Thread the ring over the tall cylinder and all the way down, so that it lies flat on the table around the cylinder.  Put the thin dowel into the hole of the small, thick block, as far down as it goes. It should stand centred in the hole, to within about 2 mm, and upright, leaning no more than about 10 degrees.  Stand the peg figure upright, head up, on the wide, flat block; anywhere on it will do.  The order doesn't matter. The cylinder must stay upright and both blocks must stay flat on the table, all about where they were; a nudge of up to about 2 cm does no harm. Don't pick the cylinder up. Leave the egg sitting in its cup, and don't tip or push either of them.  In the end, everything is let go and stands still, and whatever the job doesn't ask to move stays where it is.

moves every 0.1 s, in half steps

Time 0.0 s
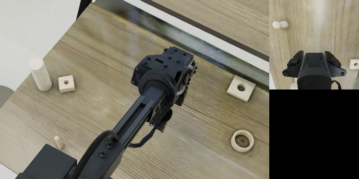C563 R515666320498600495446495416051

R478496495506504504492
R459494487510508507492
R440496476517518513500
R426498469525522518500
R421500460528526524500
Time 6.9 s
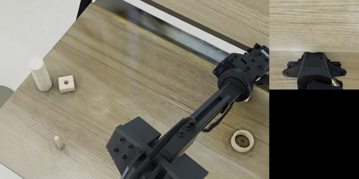C563 R554674343519592536414498551019

hold
hold
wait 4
R500508496500500502490
R500516494502500504490
R500518494
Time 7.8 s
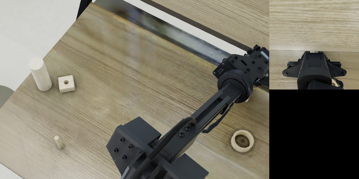C563 R554675343517591537414496550019

R504518494
R504514496
R502512496
R502504500
R502498502
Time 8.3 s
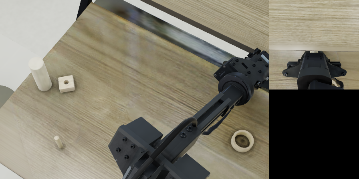C563 R554676342517591537414495551019

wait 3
R500504500
hold
hold
R500502500500500498517
R500502500500500498517
R498502500498498500513
hold
hold
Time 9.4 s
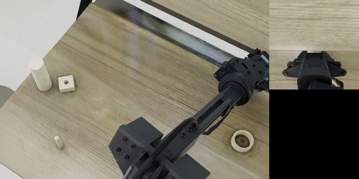C563 R554677342517591537414495551034

hold
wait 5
R502468502
R502436504502500498500
R468444498500490496494
R435460486494480494494
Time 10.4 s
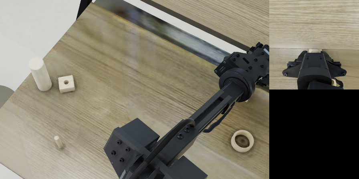C563 R553672342516592536414495550032

R408472474490472493500
R389482474490466497500
R385484474490464497500
R390484472488462495500
R390488468486460497500
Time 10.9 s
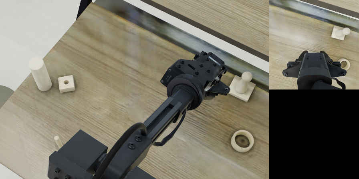C563 R527670332507596527403501523028

R388492464482458501500
R390494466482456499500
R392494469484456497500
R390496466484456499500
R390496466486456499500
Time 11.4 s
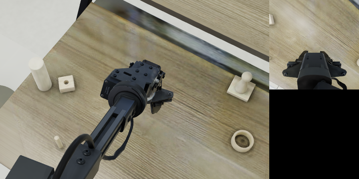C563 R502670324501599513401503489028

R392494469486460499500
R390496464486464499500
R388498464488466497500
R386500464488464497500
R400500469490470499500
